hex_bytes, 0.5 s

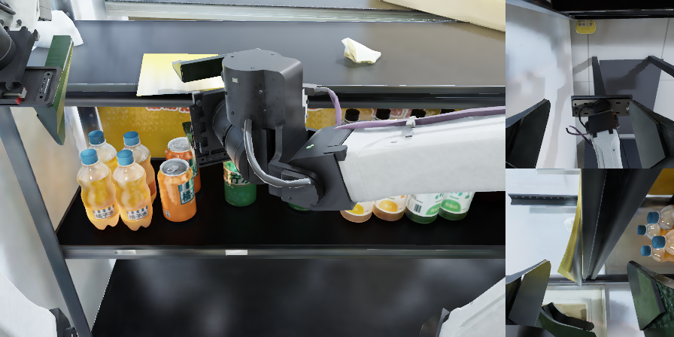R -86 255 524, -34 5 94, 6 100 -3, 84. L -274 258 438, 2 90 44, 100 -1 -3, 87. Camera 566, 0 58 81, 100 0 0

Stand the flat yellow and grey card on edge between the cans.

7FB80580280F7F980E099800800800800800800000
